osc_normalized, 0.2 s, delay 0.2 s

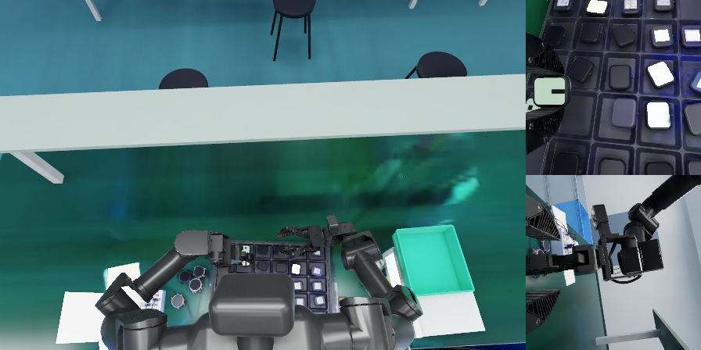R 304 -92 210, -9 100 0, 98 8 -18, 56. L 276 38 83, -2 -34 -94, 2 94 -34, 37. Camera 30 -19 1410, 42 -2 -91, -7 -100 -1

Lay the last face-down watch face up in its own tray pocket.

[0.000, -0.015, 0.000, 0.000, 0.000, 0.000, -0.09, -0.010, 0.029, -0.155, 0.166, -0.013, -0.022, 0.52]
